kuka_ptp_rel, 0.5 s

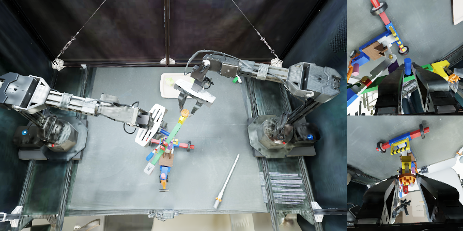R joints -22 0 9 32 75 96, 32 -67 226, -42 28 -86, -55 -83 0, 29. L joints -9 5 8 13 58 -161, -32 14 191, 14 -36 -92, 82 -49 31, 12. Camera -319 -5 974, 41 -2 -91, -2 -100 2

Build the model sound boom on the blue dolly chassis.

R: PTP_REL {A1 -0.11, A2 0.32, A3 1.28, A4 0.22, A5 -1.31, A6 -0.97}
R: GRIP(0.0)
L: GRIP(0.0)
